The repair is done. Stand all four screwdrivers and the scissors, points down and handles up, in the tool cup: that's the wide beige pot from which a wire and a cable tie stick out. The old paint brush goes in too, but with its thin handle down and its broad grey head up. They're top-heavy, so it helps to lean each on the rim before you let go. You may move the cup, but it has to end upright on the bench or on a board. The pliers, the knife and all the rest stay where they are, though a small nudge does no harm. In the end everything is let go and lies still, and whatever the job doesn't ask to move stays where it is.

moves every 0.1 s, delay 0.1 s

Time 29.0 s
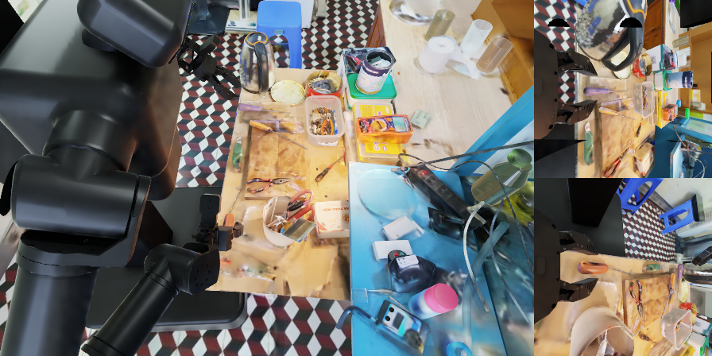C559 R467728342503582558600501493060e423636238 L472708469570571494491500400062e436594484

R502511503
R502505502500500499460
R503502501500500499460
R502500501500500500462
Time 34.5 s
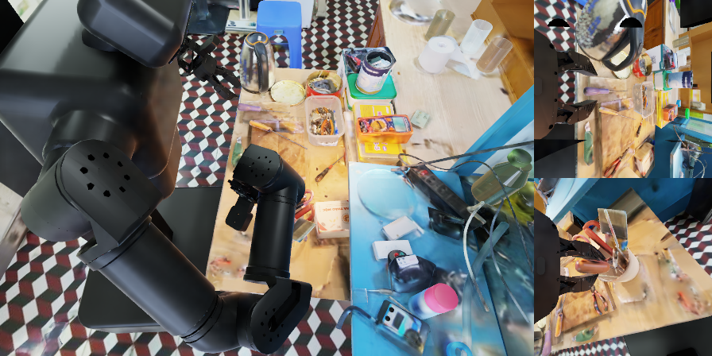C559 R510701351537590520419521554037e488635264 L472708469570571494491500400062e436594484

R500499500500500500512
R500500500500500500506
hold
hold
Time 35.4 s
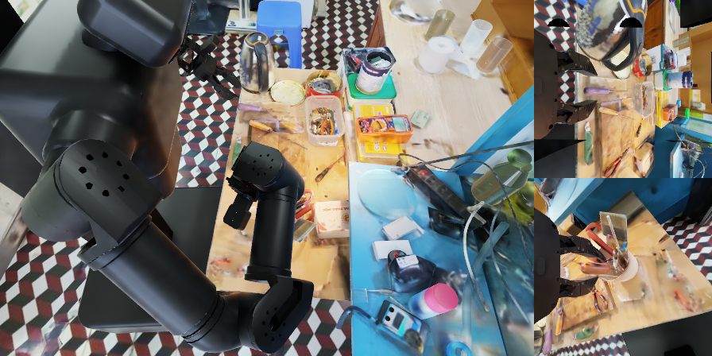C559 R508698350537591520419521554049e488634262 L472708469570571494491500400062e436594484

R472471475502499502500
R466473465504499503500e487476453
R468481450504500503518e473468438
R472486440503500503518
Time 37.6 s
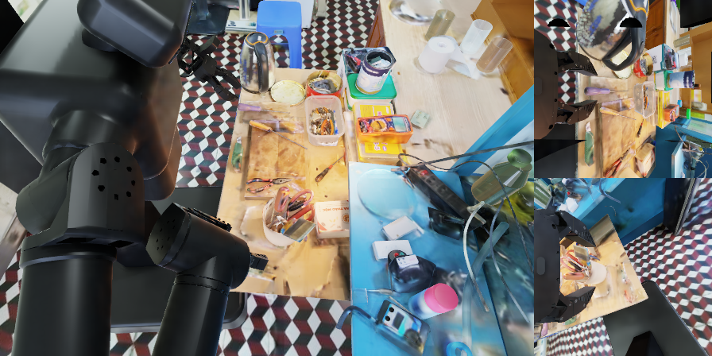C559 R488684307537591520419522554096e459601221 L472710469570571494491500400062e435596484

L514527493499500499490
L514525495500500499491
L512521498501500499495
L509515500
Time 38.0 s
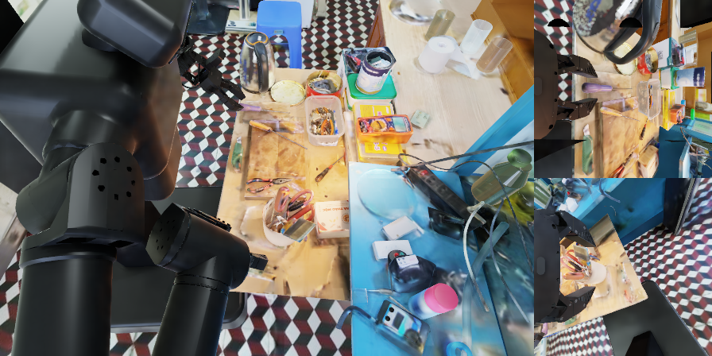C559 R488684307537591520419522554096e459601221 L476721466570571493491500400053e433603483

L507511500
L505505501500500500460
L503501500500500500460
L502499500500500499466
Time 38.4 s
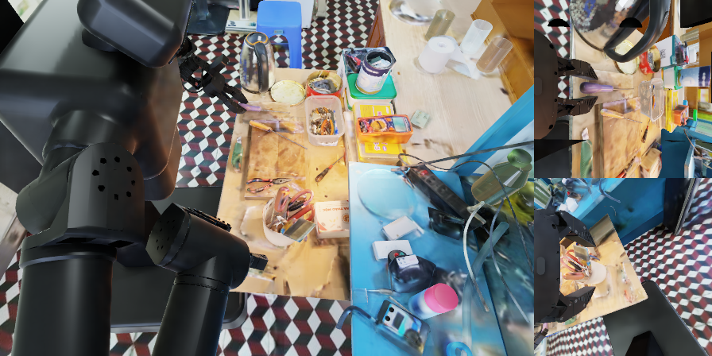C559 R488684307537591520419522554096e459601221 L478725466570571494491500400035e432607482

L502499500500500499479
L502499500500500500479
L501499500500500500479
L502499501
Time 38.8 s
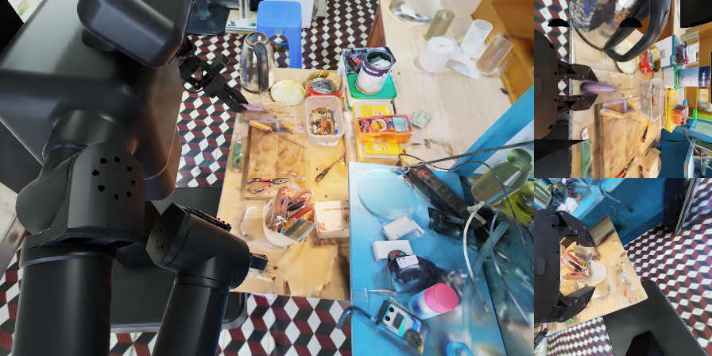C559 R488684307537591520419522554096e459601221 L478725466571571494491500400029e432607482

L502499501
L502499501
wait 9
L501493500501501500490
L501486500502501499490
L501481494505508497490
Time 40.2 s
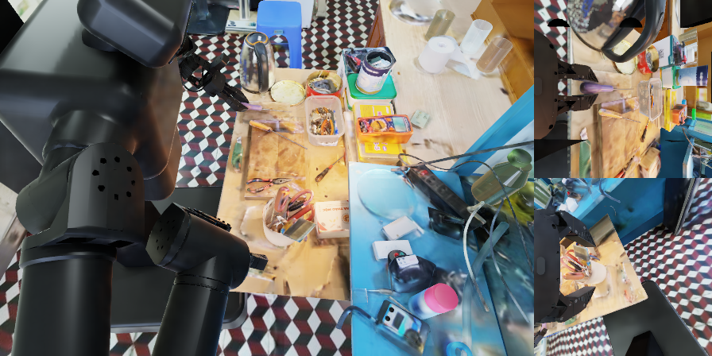C559 R488684307537591520419522554096e459601221 L479722466571570494490501400029e433605482

L500480487508516495490
L503481482512523492490
L507483476515529488490
L510480469516531484490
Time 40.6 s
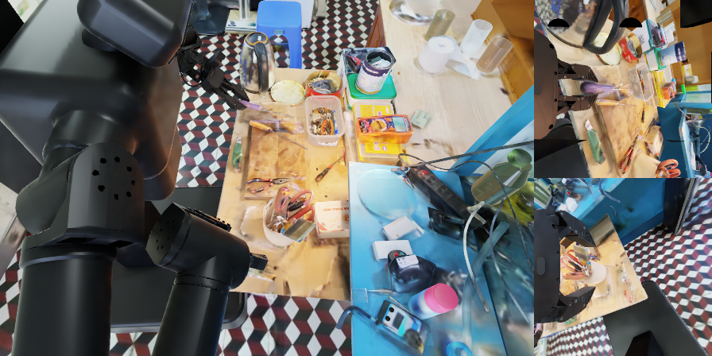C559 R487684307537591520419522554096e459601221 L479714458575564482464516408029e435600483

L512477466516531482490
L515474459514532480490
L516472454513532478490
L517470451513531475490
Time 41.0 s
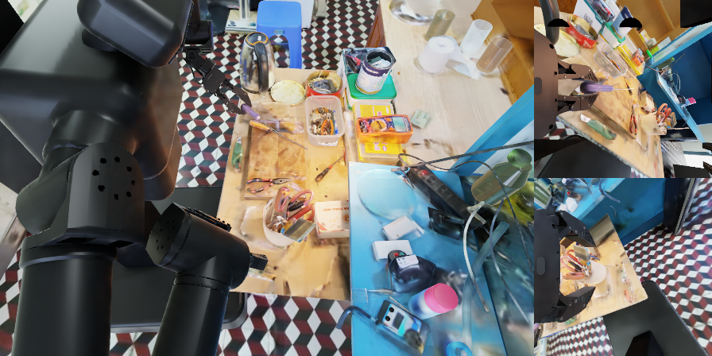C559 R487684307537591520419522554096e459601221 L482705442575551458435547441029e438596484

L517469448512531474490
L517468446510530473490
L517467446510529471490
L516466445510528470490
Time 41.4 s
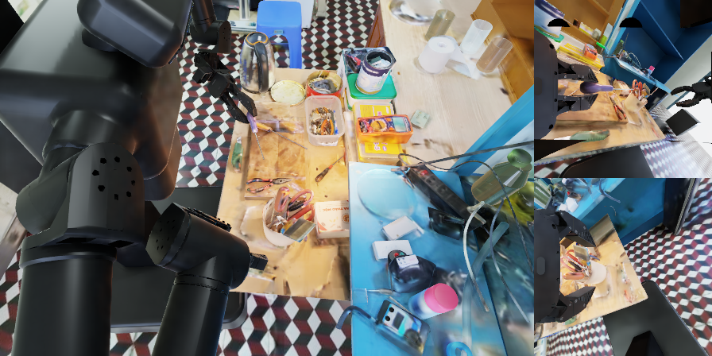C559 R487684307537591520419522554096e459601221 L487693421565534432441579483029e441590484

L516466443510528470490
L515466443510526469490
L515466443510525467490e508497499
L514466443511525467490e508500499
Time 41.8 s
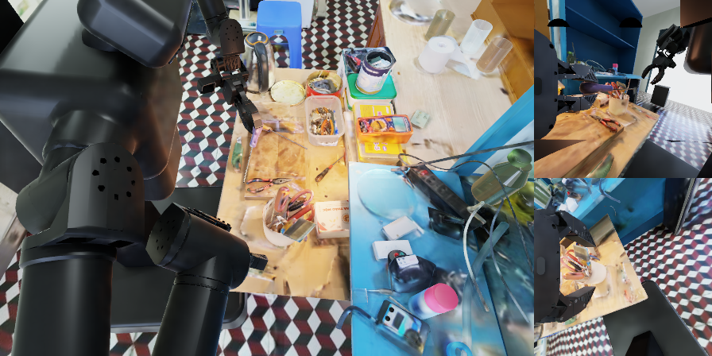C559 R487684307537591520419522554096e459601221 L492681398545522413481597515029e442588484

L513467443511524467490
L514467443512522466490
L514467444513521466490
L513467445514520466490
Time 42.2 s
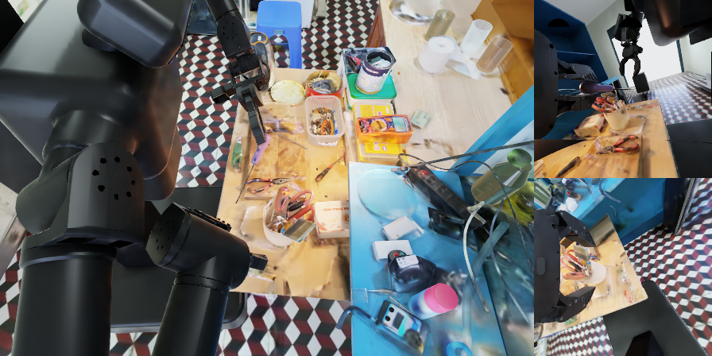C559 R487684307537591520419522554096e459601221 L496671377523526406535588533029e444592484

L513469447515519465490
L512470449517518466490
L512472452518517467490
L511474457519515468490
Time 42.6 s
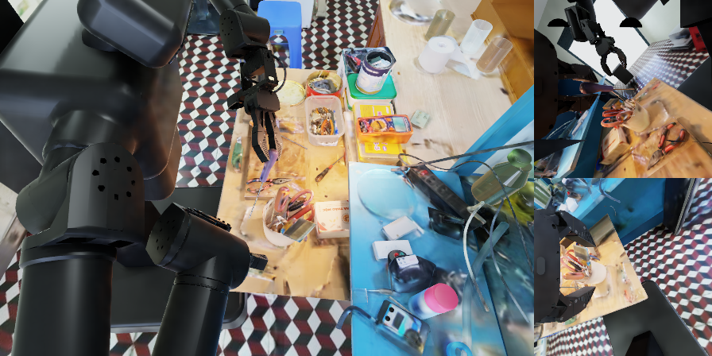C559 R487684307537591520419522554096e459601221 L501663357514543411578551536029e450608480

L510478462520514469490e562556452
L504485471516512476490e558537454
L503490477512508481490
L500497488507504490490
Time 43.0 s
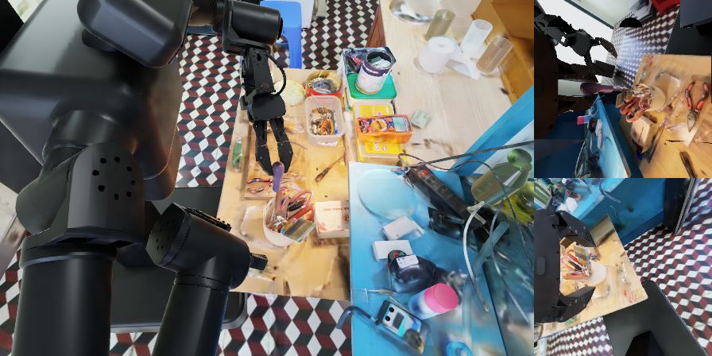C559 R487684307537591520419521554096e459601221 L505657345520560422595507530029e470628464

L497497493501503498490
hold
L498500499
L498500499
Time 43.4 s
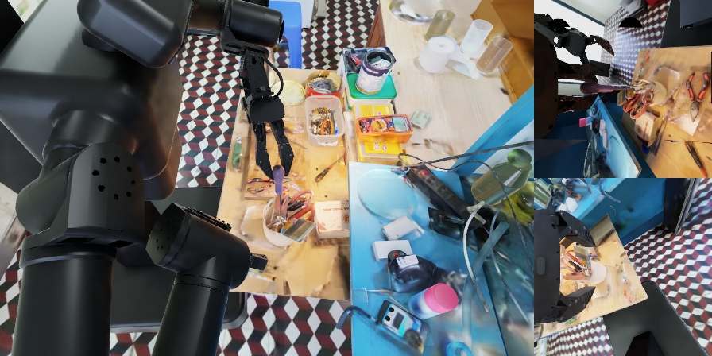C559 R487684307537591520419521554096e459601221 L505656343521561424596501528029e476629460

L498500499
L498500499
L498500499
L498499498
L499499499
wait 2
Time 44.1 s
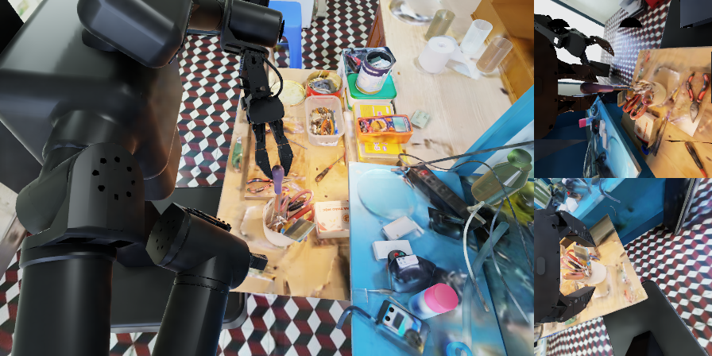C559 R487684307537591520419521554096e459601221 L505656343520562424596502527029e474629460

hold
L498506499498499499490
L497512500496498498490
L491523504495498500490
L490529506494498500490
L488536508494497500490
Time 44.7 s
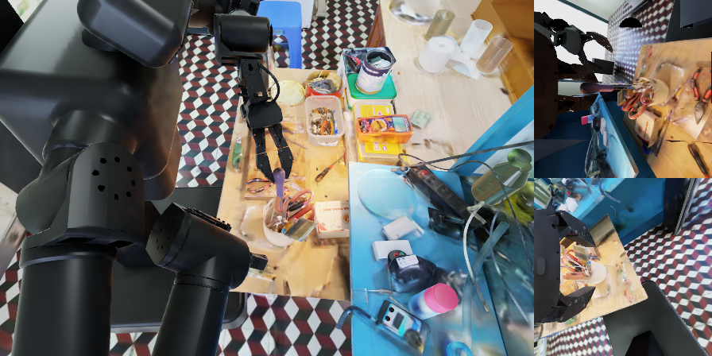C559 R487684307537591520419521554096e459601221 L506660343525556421595500530029e467630464

L486539508494496501490
L486541509494496501490
L487542509494496501490
L487539509494496501490
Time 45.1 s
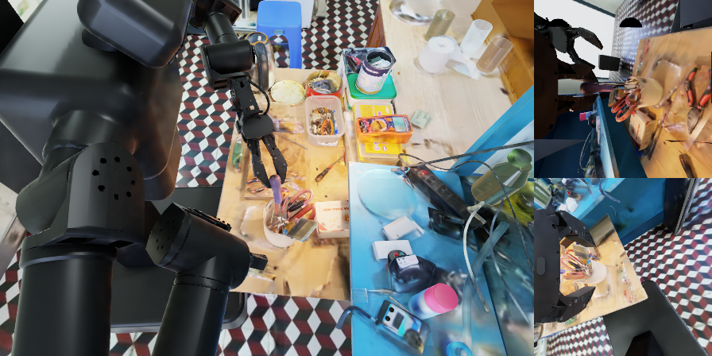C559 R487684307537591520419521554096e459601221 L504675346532546417593499536029e449627473

L488536509493497501490
L490530510493498500490
L492526511495499500490
L493521509495500499490
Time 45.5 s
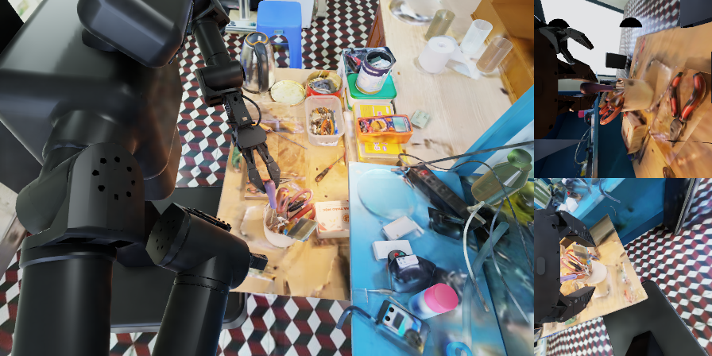C559 R487684307537591520419521554096e459601221 L500686349536537414592501539029e441626474

L494518509494500499490
L495516507495499500490
L496513505497499500490
L497506503498500500515
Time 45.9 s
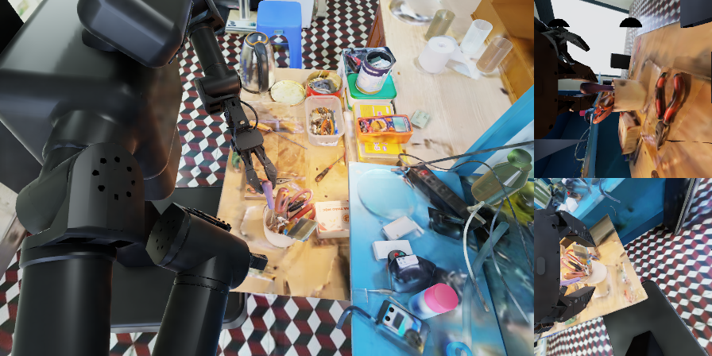C559 R487684307537591520419521554096e459601221 L499692353537529412592502539029e438627474

L497502502500500500515
L499500501500500500513
L499501500500500500505
hold
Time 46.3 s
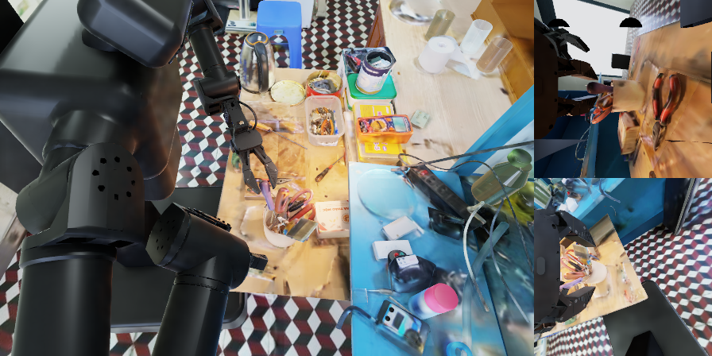C559 R487684307537591520419521554096e459601221 L498693353537528411592502539042e438627474

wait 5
L497499507500499501500
L494497514
L496494527
L500489535
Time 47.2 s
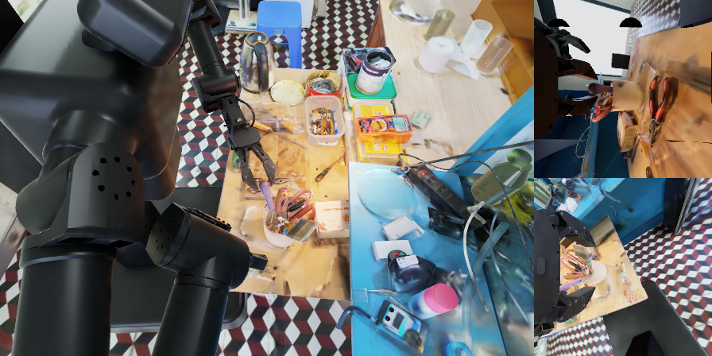C559 R487684307537591520419521554096e459601221 L497692357537528412592503540042e438623476

L517493542503496501500
L532498544505491502500
L543503536510484503500
L546508529514479505500
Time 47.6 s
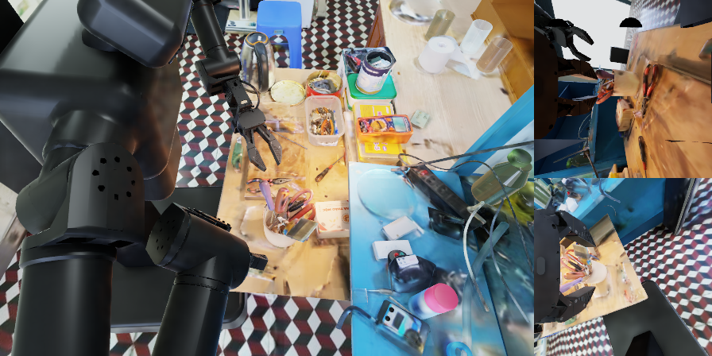C559 R487684307537591520419521554096e459601221 L505691374545535418587504549042e440612481

L538505516515483506500
L533505510516488507500
L529502504516494507500
L527502503516499507500
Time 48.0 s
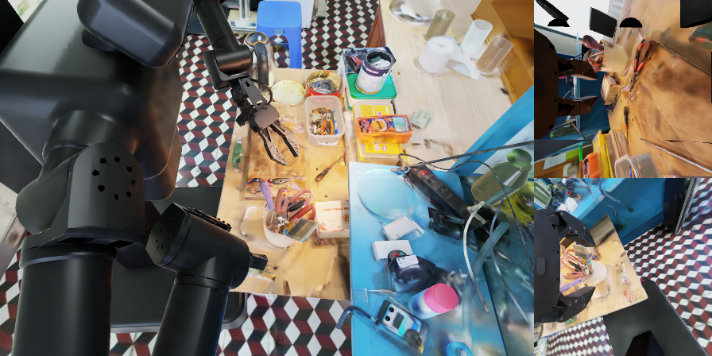C559 R487684307537591520419521554096e459601221 L519697382556558441573499568042e444614479

L527501504516504507505
L527502504517507507505
L529504505520512506505e546532469
L527505504522516507500e557522464
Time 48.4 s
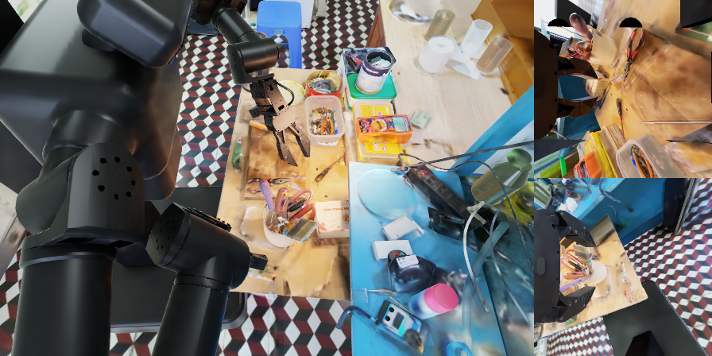C559 R487684307537591520419521554096e459601221 L527701384543579455579492561046e456625471

L525506504524520507500
L524507505525523506500
L519508505526524504500
L516509506526525503500
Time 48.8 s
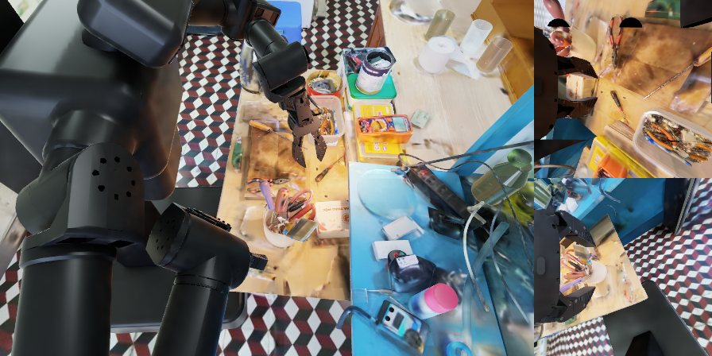C559 R487684307537591520419521554096e459601221 L535705386523594475594485530048e481625457

L514510507527528502500e556451462
L515510510527529501500e550449456
L514509511528530499500
L514509511529530497500
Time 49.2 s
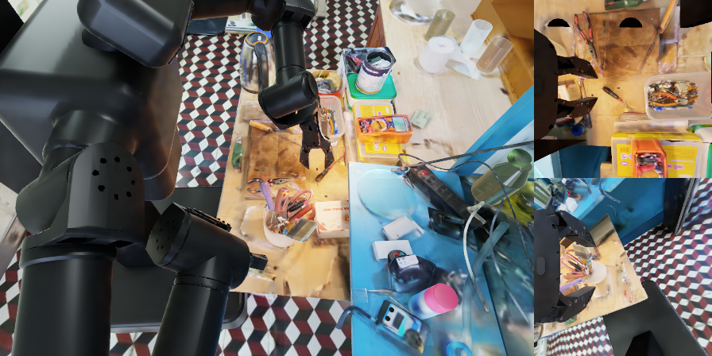C559 R487684307537591520419521554096e459601221 L540709386516599503598485485048e502609439

L510510509529531496500
L509510509528531495500
L506508508522524496500
L504506507516518497500
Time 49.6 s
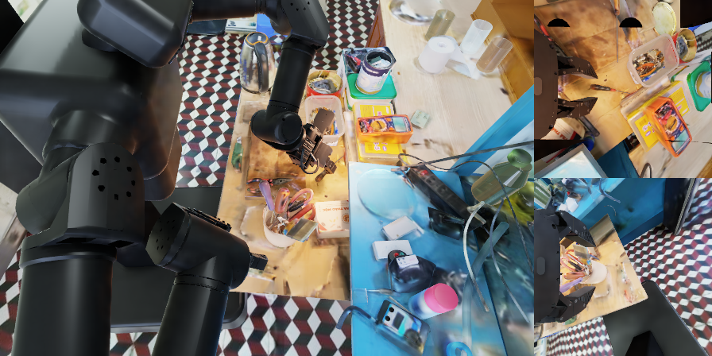C559 R487684307537591520419521554096e459601221 L544714388529591530580494440048e511600416

L503503505509509498500
L501501503503503500500
L501499502
L501499502
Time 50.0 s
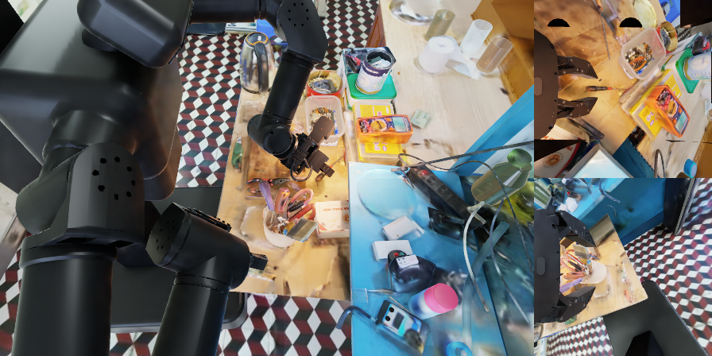C559 R487684307537591520419521554096e459601221 L545715389535587536572500431048e512599408

L500499502
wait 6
L501508500
L501517499499501502500
L500529499498501502496
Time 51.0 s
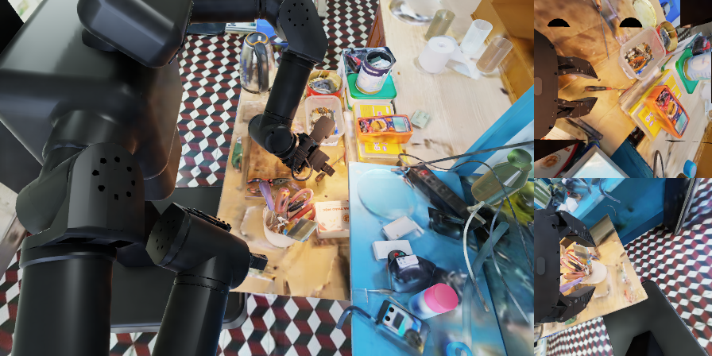C559 R487684307537591520419521554096e459601221 L545717389534587535572500431048e512600409

L501534500
L500532503
L501526502
L502517501
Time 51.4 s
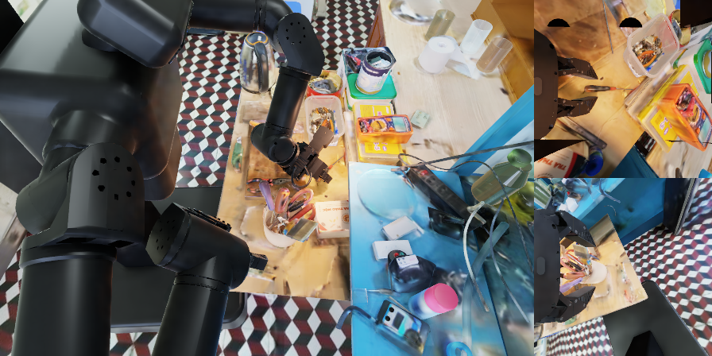C559 R487684307537591520419521554096e459601221 L546728390534588534572500430045e510608408

L501513501
L501506499500501501460
L500502499500501501460
L501500498500500500465
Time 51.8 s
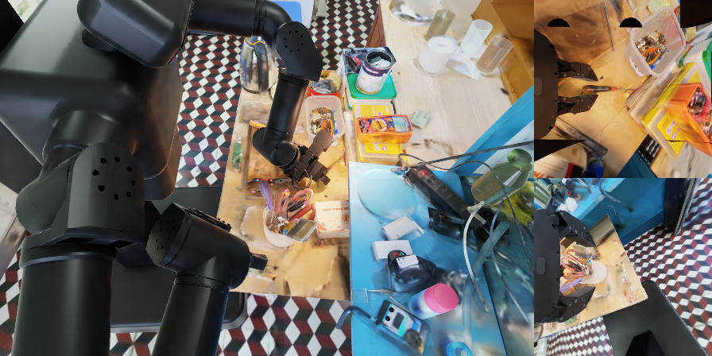C559 R487684307537591520419521554096e459601221 L546733390533588534572500430028e509611407

L500500499500500500480
L500501499500500500480
L500501499500500500480
L500500499
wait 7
L497495497
L495489494499500500490
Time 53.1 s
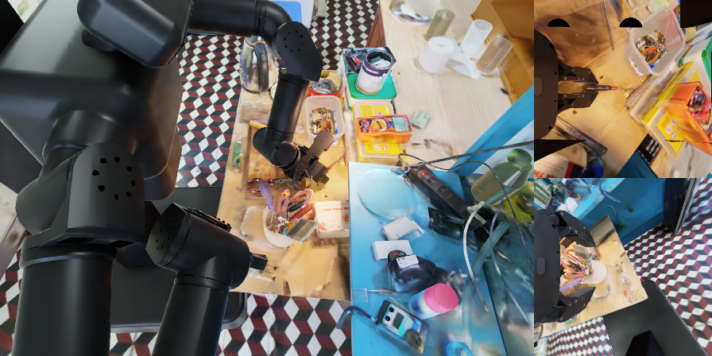C559 R487684307537591520419521554096e459601221 L546732390533588534572500430021e509610408

L492474489495499501490
L491461489493498501490
L490446485488496501490
L486439480483494502490
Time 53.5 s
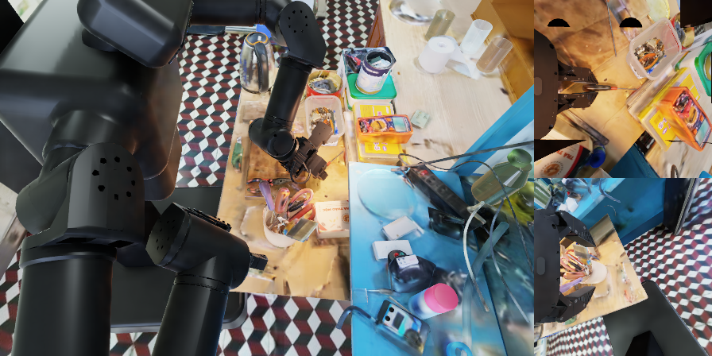C559 R487684307537591520419521554096e459601221 L542721387531591529573497432021e511602414

L486434477478491503490
L483433474475490504490e488463555
L482433471472489504490e480472558
L482433466470489504490
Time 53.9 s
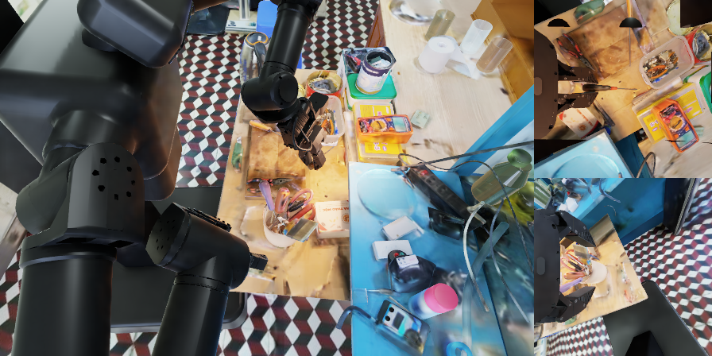C559 R487684307537591520419521554096e459601221 L534696379522598503583483447021e508589435

L479437465468487505490
L477440462467487506490
L474445460466486508490
L474448459465485509490
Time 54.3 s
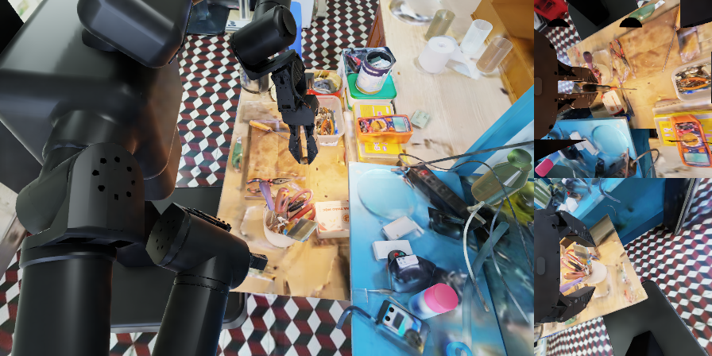C559 R487684307537591520419521554096e459601221 L523672365515592464593474474021e495590457

L472458457466483511490
L470466456467481513490
L469489458471481514490
L471509463476482515490
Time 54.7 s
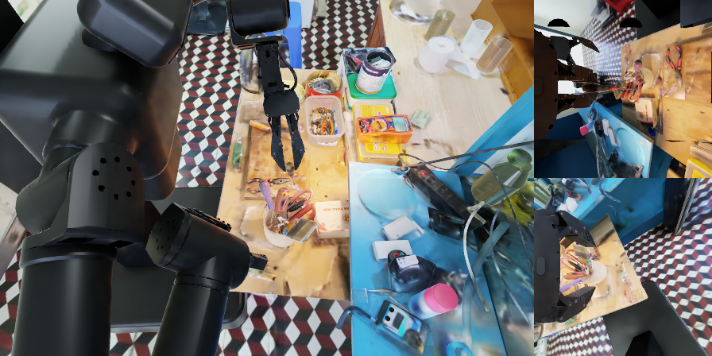C559 R487684307537591520419521554096e459601221 L511656346516567428599486509021e484601466

L474526475485487513490
L481532486493491510490
L490520494497495505490
L496508499
